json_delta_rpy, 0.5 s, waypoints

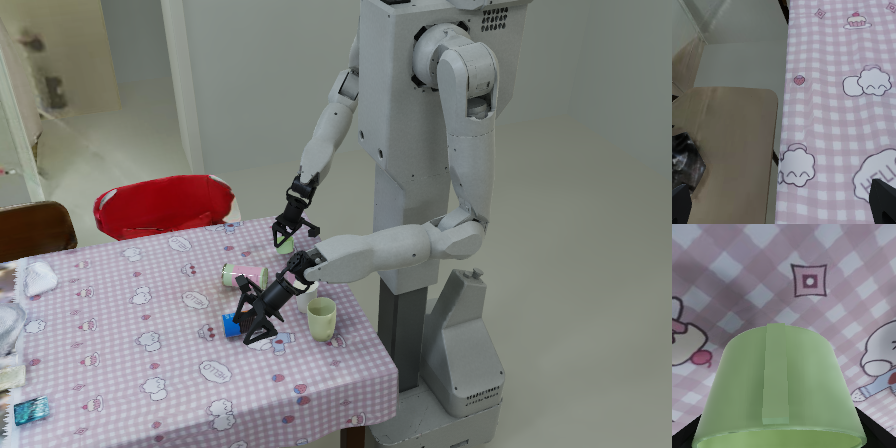R 338 -232 69, 40 -3 -92, 66 70 26, 64. L 606 295 234, 80 8 -60, -1 -99 -14, 89. Base. Head 0 66. Camera 843 1433 1320, -32 -76 -56, -92 39 0

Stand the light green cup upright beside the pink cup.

{"right": {"position": {"x": -6.7, "y": 29.0, "z": -4.4}, "rotation": {"roll": -18.3, "pitch": 1.2, "yaw": 20.5}, "grip": 0.64}, "left": {"position": {"x": 0.0, "y": 0.0, "z": -0.1}}, "base": {"forward": -0.1, "left": 0.2, "turn_left": 0.0}}
